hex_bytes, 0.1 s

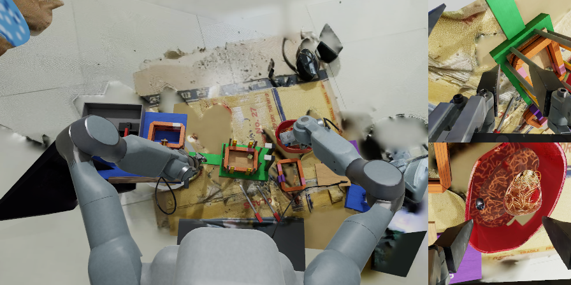R 393 1362 500, 18 94 28, -26 -22 94, 72. L -24 1329 364, 32 91 26, 52 -40 75, 29. Camera 1518, 1 95 33, 100 -1 0

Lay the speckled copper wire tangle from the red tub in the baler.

81087784481E7D392C480804803801800800800B3F
